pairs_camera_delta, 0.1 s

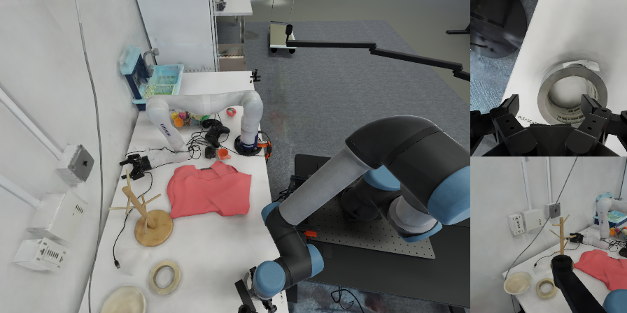R 88 478 811, 1 61 80, -44 -71 54, 79. Camera 1010, 0 -61 -80

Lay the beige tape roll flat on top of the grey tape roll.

position x=-14 y=-21 z=-19 rotation rx=-0.4 ry=-2.7 rz=-3.0 grip=+6
